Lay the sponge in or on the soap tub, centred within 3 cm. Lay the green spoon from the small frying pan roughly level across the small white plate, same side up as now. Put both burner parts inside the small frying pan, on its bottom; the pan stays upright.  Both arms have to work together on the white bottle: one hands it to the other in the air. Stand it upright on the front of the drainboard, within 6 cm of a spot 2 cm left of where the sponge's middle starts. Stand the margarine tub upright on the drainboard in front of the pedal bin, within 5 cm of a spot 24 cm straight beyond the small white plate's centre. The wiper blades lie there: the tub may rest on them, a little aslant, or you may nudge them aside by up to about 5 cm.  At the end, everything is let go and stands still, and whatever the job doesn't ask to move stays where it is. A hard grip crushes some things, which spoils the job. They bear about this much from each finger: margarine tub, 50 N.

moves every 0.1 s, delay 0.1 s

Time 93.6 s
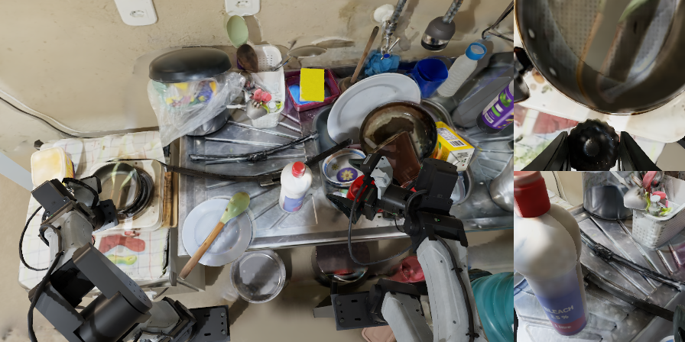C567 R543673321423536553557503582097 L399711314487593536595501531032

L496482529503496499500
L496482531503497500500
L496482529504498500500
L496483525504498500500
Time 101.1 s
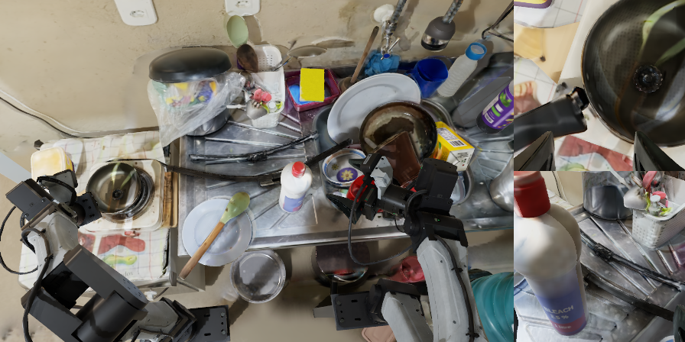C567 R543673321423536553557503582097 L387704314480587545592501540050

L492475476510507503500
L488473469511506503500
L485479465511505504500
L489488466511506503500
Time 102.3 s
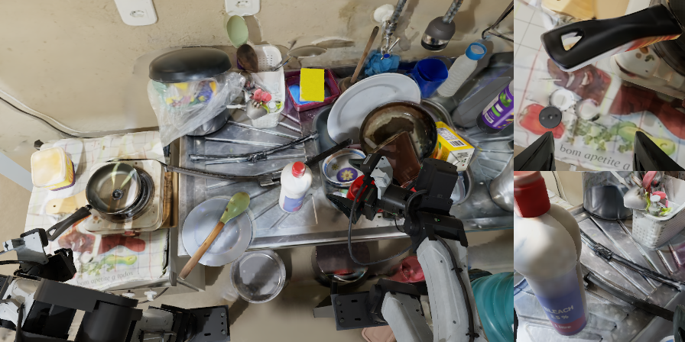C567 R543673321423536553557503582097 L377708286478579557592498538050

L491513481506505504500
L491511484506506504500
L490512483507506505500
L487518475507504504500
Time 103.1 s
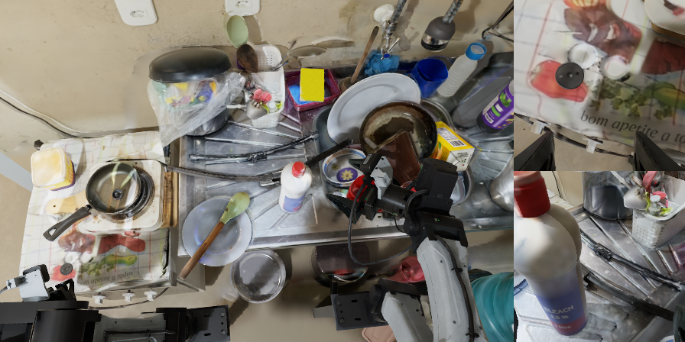C567 R543673321423536553557503582097 L372725270480577560593495537050

L481513501506502506500
L481507506506502507500
L482504509505502507500
L484502509505502506500
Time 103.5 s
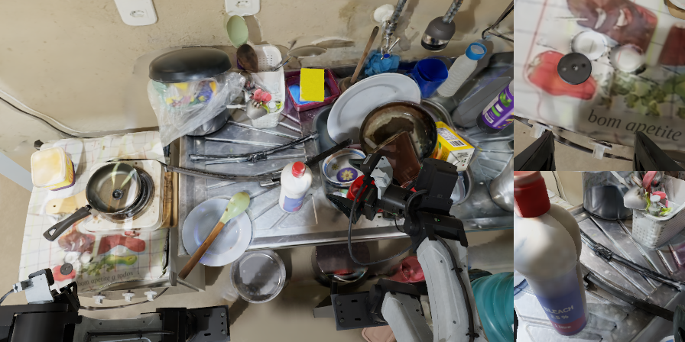C567 R543673321423536553557503582097 L370733269480577561593496536050

L486500510505501505500
L488499510505501504500
L490496509505501503500
L491497509505501502500
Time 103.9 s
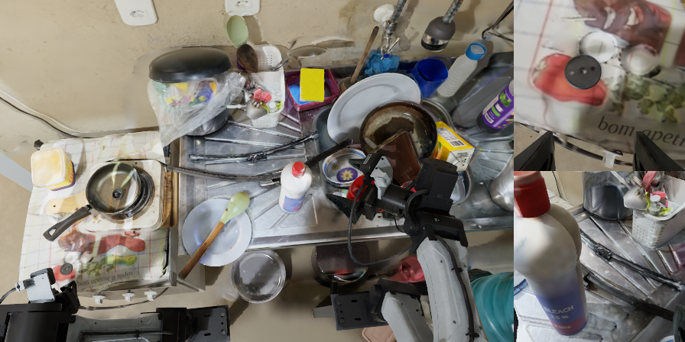C567 R543673321423536553557503582097 L368736270477576561594500535050

L492499510505501501500
L493500511505501501500
L493498510505501501500
L492495508505501501500
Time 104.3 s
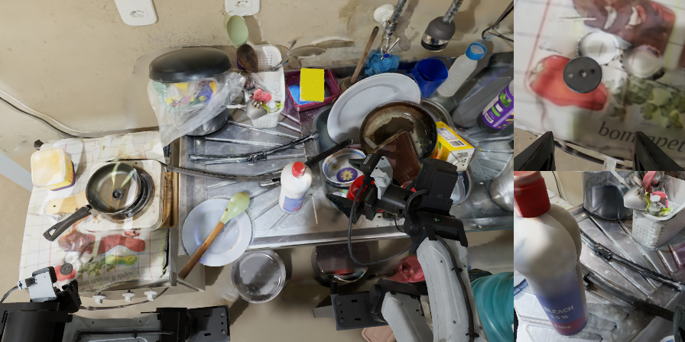C567 R543673321423536553557503582097 L367738271477576561594500535050

L493494507505500501500
L493493506505500501500
L494493506505501501500
L496494506504501500500
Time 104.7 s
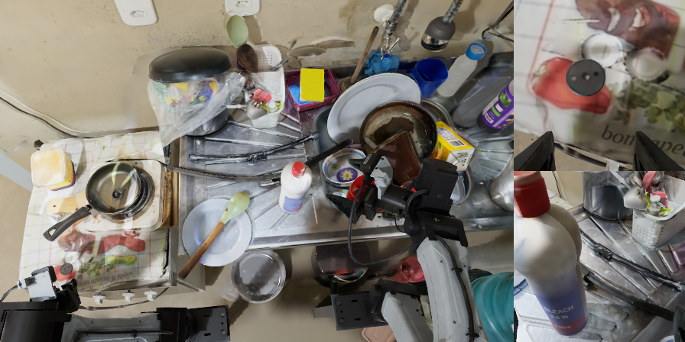C567 R543673321423536553557503582097 L367738271477575561593500536050

L496494506504501500500
L497494506504501500500
L499496505504501499500
L501498503
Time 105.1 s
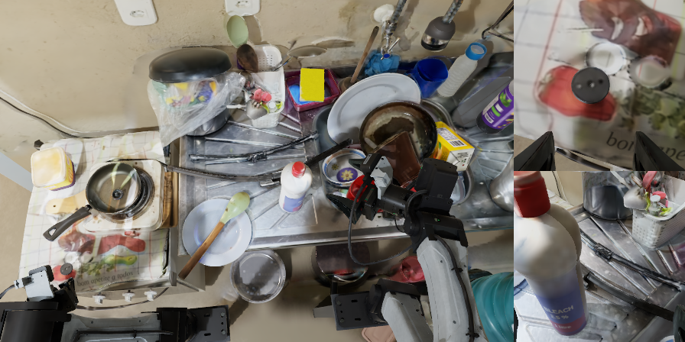C567 R543673321423536553557503582097 L365737272476574563594501535050

L502500501
L502500500
hold
L502501499
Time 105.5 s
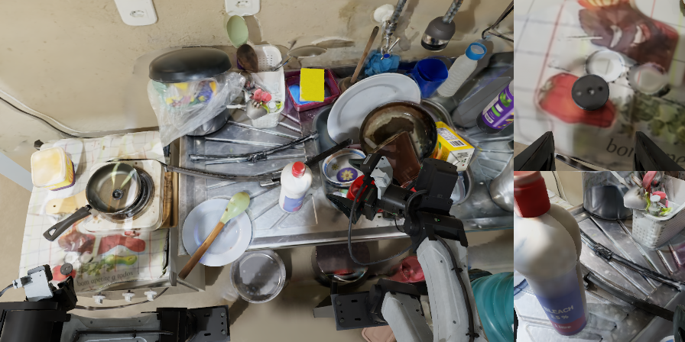C567 R543673321423536553557503582097 L365736273476572565594500534050

hold
hold
hold
hold
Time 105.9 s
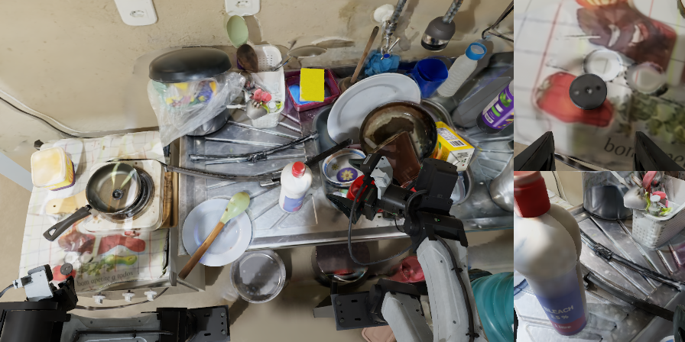C567 R543673321423536553557503582097 L365736273477572565594499534050

hold
L498503502
L496506504
L492514512
L489519517
L488515515499500503500
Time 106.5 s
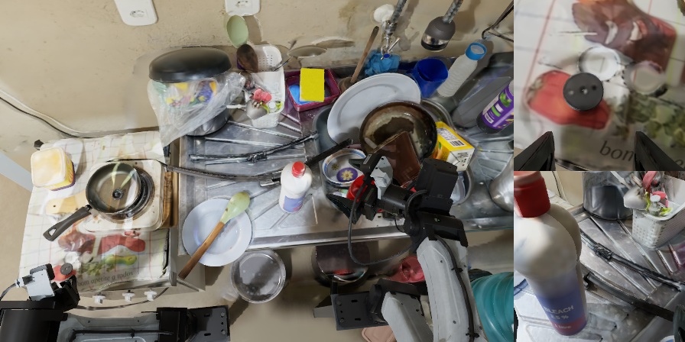C567 R543673321423536553557503582097 L366740275480573565594496534050

L485512512498499504500
L483509509498498506500
L482510509498498506500
L486509507498498505500
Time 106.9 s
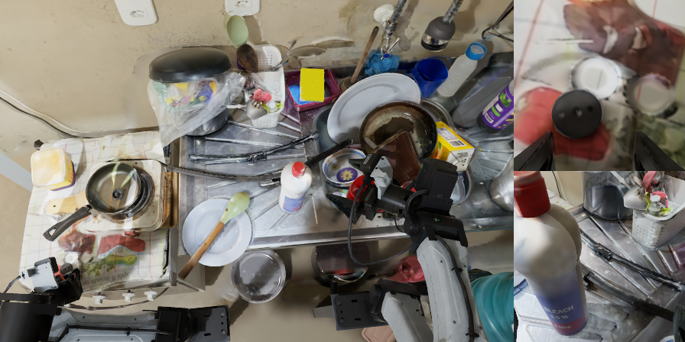C567 R543673321423536553557503582097 L364744279481573566594495533050

L487507505498498505500
L487505504498498505500
L487505505498499505500
L489506505498499504500
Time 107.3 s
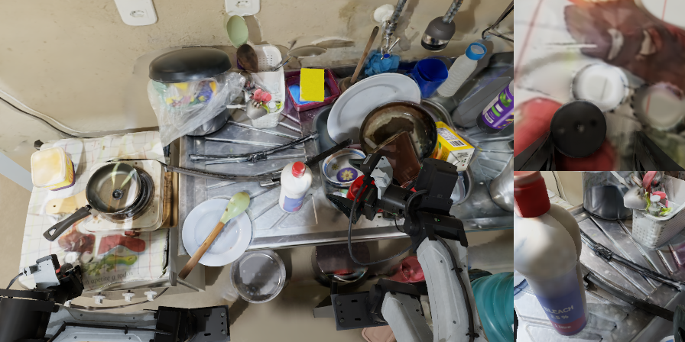C567 R543673321423536553557503582097 L363747281480572566594495534050

L491506503497499504500
L494508502497499503500
L495509502497499502500
L496509501497499502500
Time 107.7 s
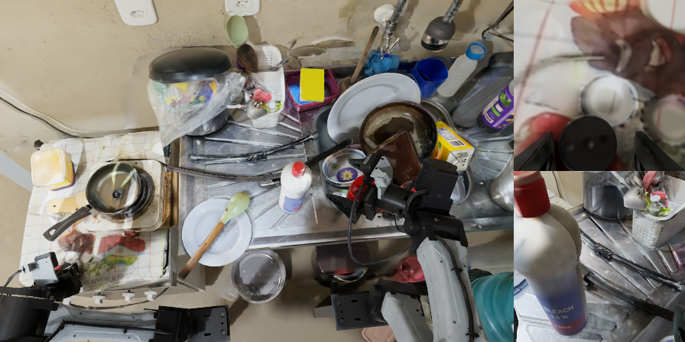C567 R543673321423536553557503582097 L361747283479571567594497533050

L498509500497498501500
L500509499496498500500
L501509498496498500500
L501509498496498500500
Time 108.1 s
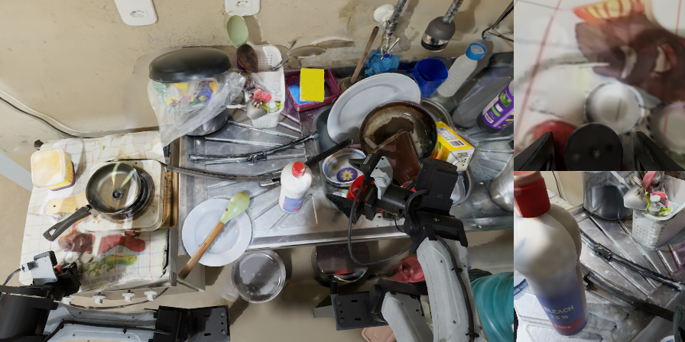C567 R543673321423536553557503582097 L360747284478571567594498533050

L501509498496499500500
L502509497496499500500
L503508496497499499500
L503508496497498499500
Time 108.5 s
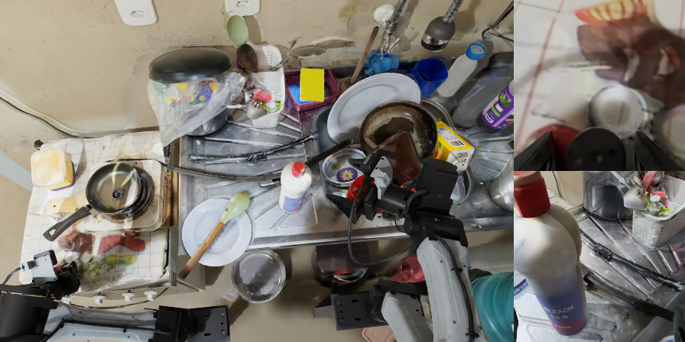C567 R543673321423536553557503582097 L359747284477571567594500533050

L504508496497499498500
L504508496497499498500
L505508496497499498500
L505507496497499498500
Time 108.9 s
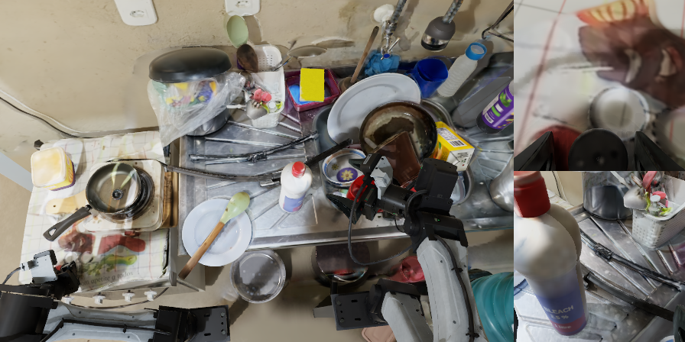C567 R543673321423536553557503582097 L359747284476570567594500533050

L505507496497499498500
L505507496497499498500
L505507496497499498500
L505507496497499498500
L505507496497499498500
L505507496497499498500
L505507496497499498500
L505507496497499498500
L505507496497499498500
L505507496497499498500
L505507496497499498500
L505507496497499498500
L505507496497499498495
L505507496497499497495
L505507496498499497494
L505506496498499497494
L506506496498499497494
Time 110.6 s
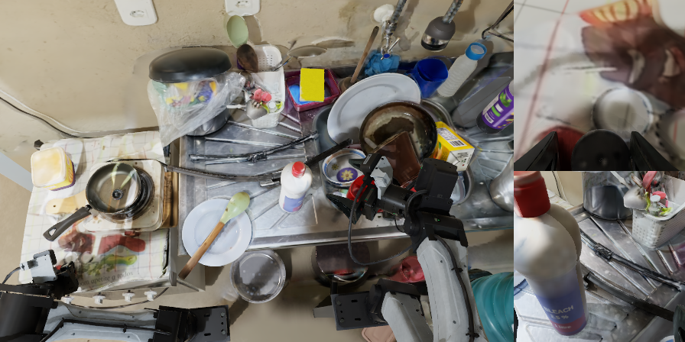C567 R543673321423536553557503582097 L358747284475571566594501534043

L506507497498499497494
L506507497498499497494
L506507497498500497494
L507506497498500497494
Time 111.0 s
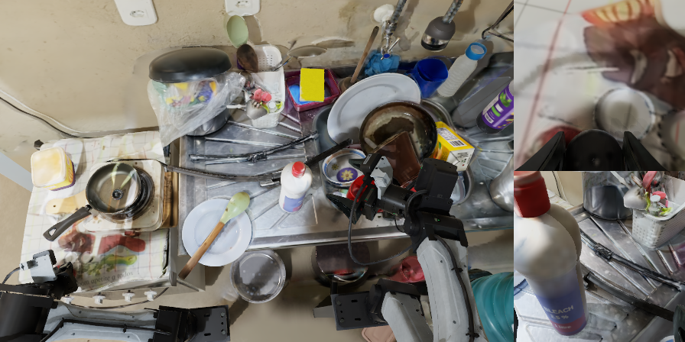C567 R543673321423536553557503582097 L358747284475571566594501534036

L507506497498500497494
L507506497498500497495
L507506497498500497495
L507506497498500497507
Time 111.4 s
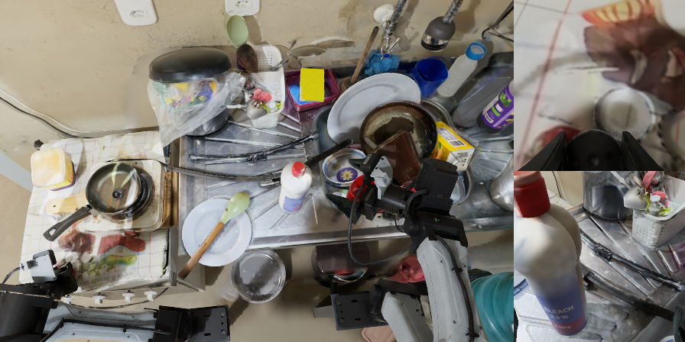C567 R543673321423536553557503582097 L358747284475571566594501534034

L507506497498500497500
L507506497498500497500
L507506497498500497500
L507506497498500497500
L507506497498500497500
L507506497498500497500
L507506497498500497500
L508504494498500497500
L509501492498500497500
L512491486498500497500
L515481481498500497500
L521464479497500497500
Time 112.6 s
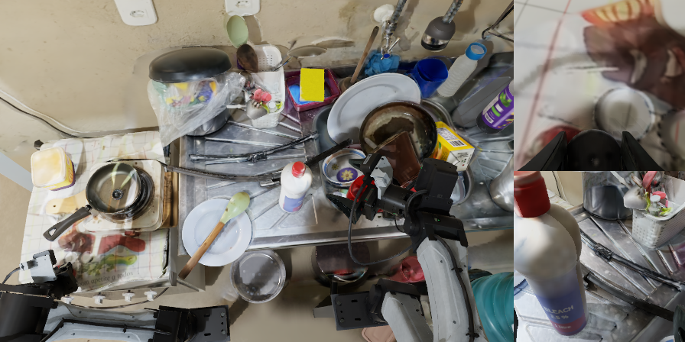C567 R543673321423536553557503582097 L359747284475571566594501534034

L521447478497500498500
L516427487498501502500
L511416495498503504500
L515416499498503503500
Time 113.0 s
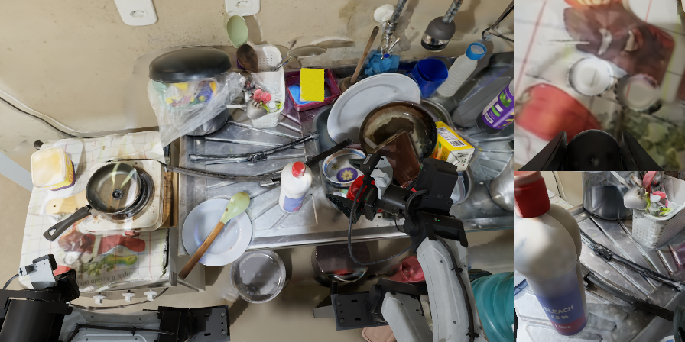C567 R543673321423536553557503582097 L366736278479576561593497537034

L522421501498503501500
L526432510498502500500
L528438521498503500500
L526452532
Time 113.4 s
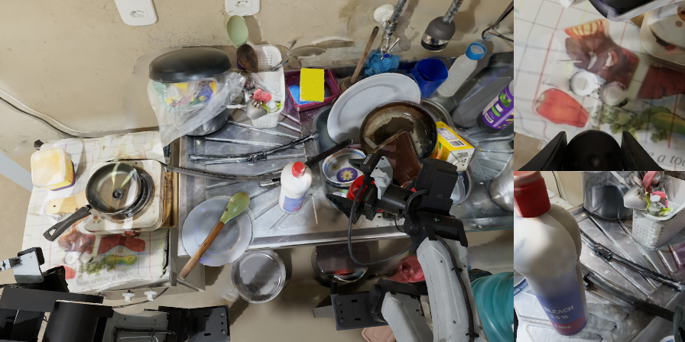C567 R543673321423536553557503582097 L371716279479579557593499536034

L524464536500500500500
L517473533
L516478533501497502500
L516480534502497502500
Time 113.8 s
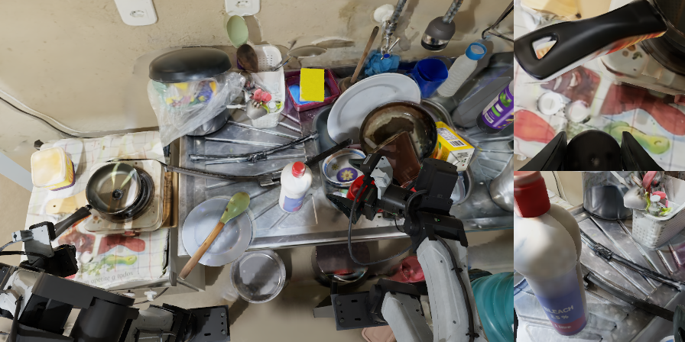C567 R543673321423536553557503582097 L380710290484582554595497532034

L515479539502497504500
L506478529504497506500
L503477530505496507500
L504476533505496507500
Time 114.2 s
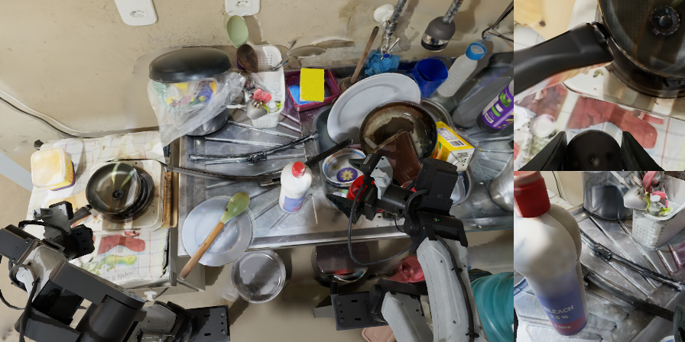C567 R543673321423536553557503582097 L387711300488585550595494532034

L507475542505498508500
L503474534506498508500
L500473534507497508500
L499472537507496508500
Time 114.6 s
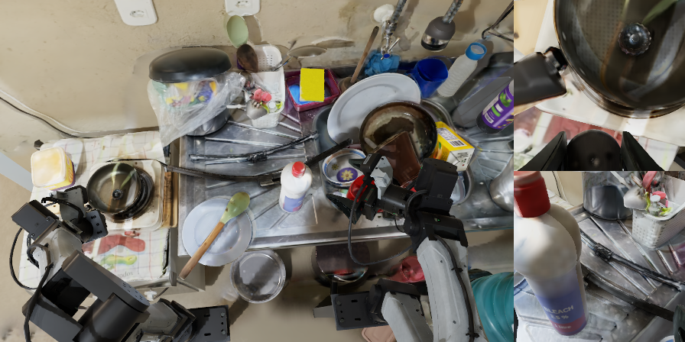C567 R543673321423536553557503582097 L393711309488587547595495532034

L501471544508498508500
L498471541508498507500
L494474535508497507500
L493476531508497506500
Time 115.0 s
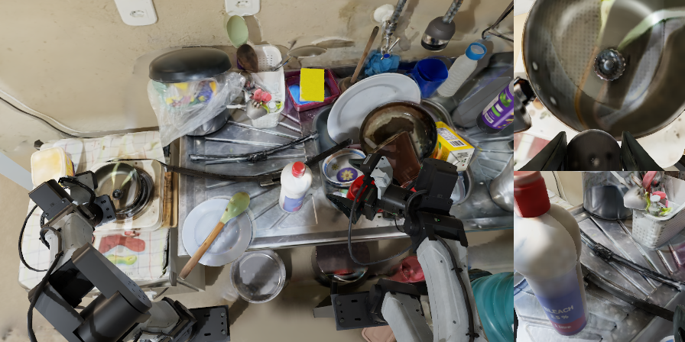C567 R543673321423536553557503582097 L398710317487588546595497533034

L495476530508498506500
L494475529508499506500
L493475527509499506500
L492475525509499506500
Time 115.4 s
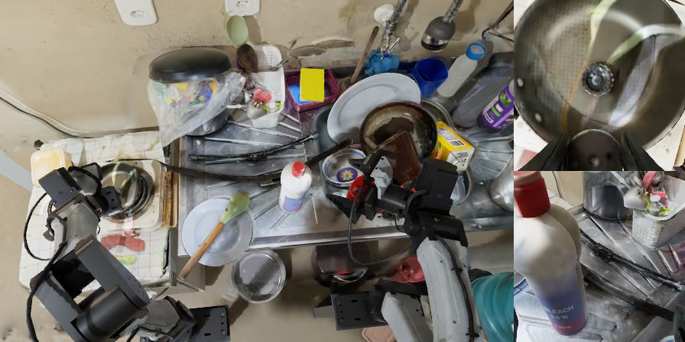C567 R543673321423536553557503582097 L400710322486588544594498534034

L492476521509499505500
L491476522509500505500
L492475523509500505500
L493475524509500505500
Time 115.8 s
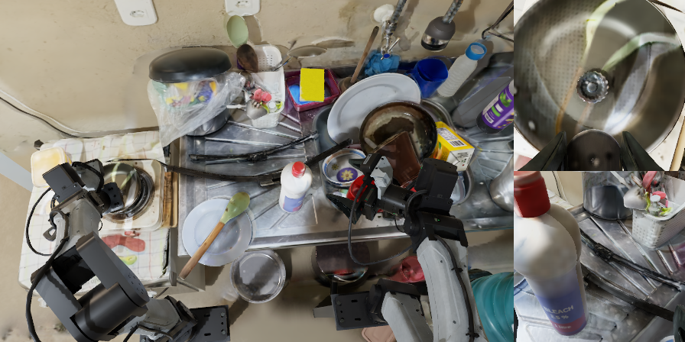C567 R543673321423536553557503582097 L400710324485589544594498535034

L494475523509501505500
L493476519509500505500
L491477517509500505500
L491477516509500505500
